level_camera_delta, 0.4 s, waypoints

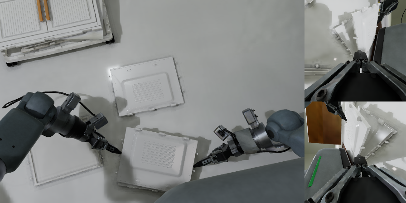R 139 1113 93, -83 43 -35, 30 88 37, 0. L -106 1112 135, 73 59 -35, 39 -78 -49, 0. Camera 1182, 0 96 26, 100 0 0

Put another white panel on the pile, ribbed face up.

R492523507500501502500 L506526498498500498500
